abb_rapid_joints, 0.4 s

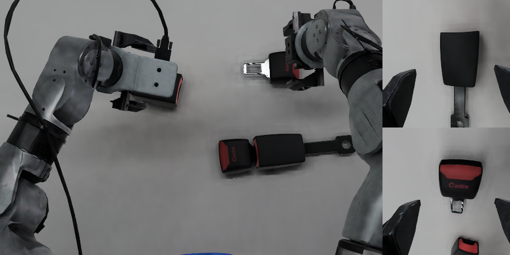R joints -99 -40 139 38 -112 2 -43, 364 -168 64, 14 17 -98, -99 6 -13, 71. L joints -65 37 -52 28 4 7 -70, 354 50 72, 9 -44 -89, -93 28 -24, 73. Camera 88 10 964, 20 -2 -98, -10 -100 0
T_ROB_R: MoveAbsJ [-98.7,-40.5,138.6,38.4,-111.6,2.0,-42.6], vmax, fine, tool0;
T_ROB_R: g_MoveTo 71.3;
T_ROB_L: MoveAbsJ [-65.2,37.4,-52.3,27.6,3.5,7.2,-69.7], vmax, fine, tool0;
T_ROB_L: g_MoveTo 72.9;

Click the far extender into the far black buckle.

T_ROB_R: MoveAbsJ [-96.1,-39.4,138.2,40.9,-111.6,2.8,-42.1], vmax, fine, tool0;
T_ROB_R: g_MoveTo 72.3;
T_ROB_L: MoveAbsJ [-64.4,36.2,-53.0,30.1,4.3,5.2,-68.0], vmax, fine, tool0;
T_ROB_L: g_MoveTo 74.0;
